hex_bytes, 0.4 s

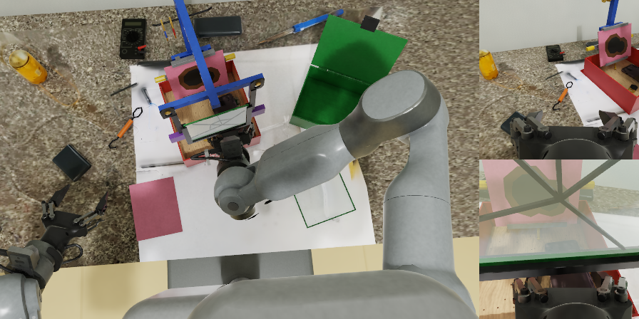R -29 1000 353, -10 68 73, 97 -8 21, 78. L -339 870 145, 16 58 80, 98 -1 -19, 89. Camera 1044, 0 97 24, 100 0 0

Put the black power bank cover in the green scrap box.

8067FD8F68028047FB1F6800800800800800800000
